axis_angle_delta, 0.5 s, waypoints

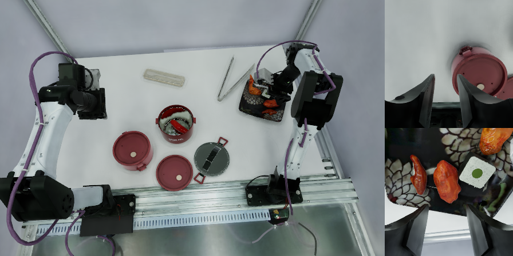R 398 -403 67, 2 25 -97, 98 -20 -3, 57. L 284 301 200, 48 -1 -88, -2 -100 0, 34. Camera -151 -8 888, 46 -2 -89, -7 -100 -2

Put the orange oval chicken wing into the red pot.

right position: -0.1 0.1 -3.5; rotation: -0.20 -0.78 0.60 1.7; gripper: 5.7
left gripper: 3.4
